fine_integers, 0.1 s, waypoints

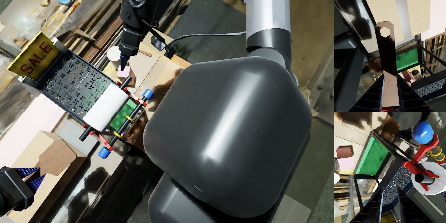R 377 -134 333, 0 56 -83, -45 74 50, 30. L 414 295 317, 8 -26 -96, 92 -34 17, 26. Camera 113 25 950, 10 -16 -98, -86 -51 0
37739,-13400,33327,-6611,28064,8558,2996,41392,29491,31745,23737,16195,-1152,2598

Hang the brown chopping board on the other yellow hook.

42536,-11731,44179,-2548,29723,4781,3066,47887,17992,39388,24202,11425,-560,0
